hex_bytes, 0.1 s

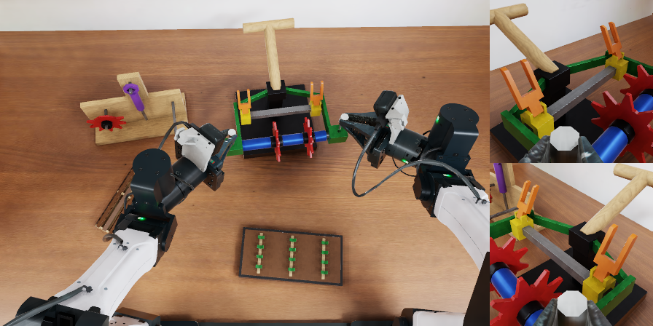R 182 687 361, -80 21 57, 58 0 82, 13. L -44 690 329, 65 19 74, 75 1 -66, 13. Camera 881, -2 93 37, 100 2 0

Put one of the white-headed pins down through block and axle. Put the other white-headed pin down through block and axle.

7EB8037FF800800800FFF800800800800800800FFF
